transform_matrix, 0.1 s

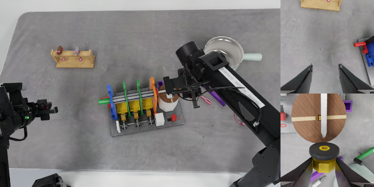R 352 -132 151, 24 5 -97, 95 18 25, 29. L 251 332 214, 59 -9 -80, 2 -99 12, 33. Camera -1 2 866, 41 4 -91, 2 -100 -3
right matrix: -0.186 0.952 0.243 0.352 0.983 0.180 0.046 -0.132 0.000 0.247 -0.969 0.151; gripper: 0.029
left matrix: 0.805 0.016 0.594 0.251 0.087 -0.992 -0.091 0.332 0.587 0.125 -0.800 0.214; gripper: 0.033

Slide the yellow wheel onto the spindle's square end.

right matrix: -0.178 0.954 0.242 0.351 0.984 0.171 0.049 -0.129 0.006 0.247 -0.969 0.149; gripper: 0.000
left matrix: 0.805 0.017 0.593 0.251 0.086 -0.992 -0.089 0.332 0.587 0.123 -0.800 0.214; gripper: 0.034
